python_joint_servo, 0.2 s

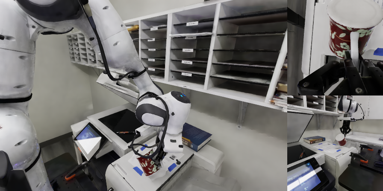R joints -2 14 -25 -140 32 143 35, 412 -179 127, 0 25 -97, 100 0 0, 13. Camera 11 -460 616, 70 63 -34, 67 -74 -1
arm.servo_j([-0.035, 0.245, -0.433, -2.445, 0.559, 2.504, 0.607])
arm.gripper.move(0.013)

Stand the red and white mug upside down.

arm.servo_j([-0.211, 0.451, -0.356, -2.252, 0.754, 2.256, 0.374])
arm.gripper.move(0.000)
